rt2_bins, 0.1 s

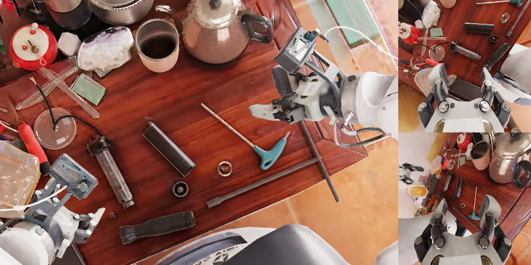R 347 -172 200, 49 67 -55, 51 -74 -45, 76. L 315 170 148, 38 -52 -77, -86 -50 -9, 79. Camera 135 32 1205, 19 -8 -98, -38 -92 0

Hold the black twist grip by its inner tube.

0 127 139 128 132 137 132 112 121 124 123 131 130 119 106
